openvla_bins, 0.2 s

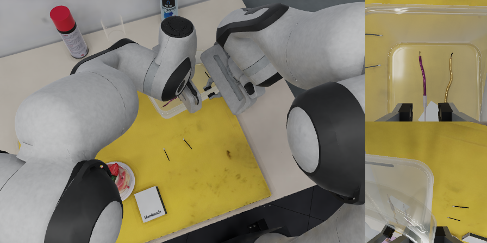R 79 -87 868, -65 44 62, 49 87 -11, 12. L -13 -90 885, -1 39 92, -50 -80 33, 26. Camera 918, 0 -39 -92

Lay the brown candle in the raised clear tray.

128 128 128 128 128 128 0 126 122 109 128 128 128 88
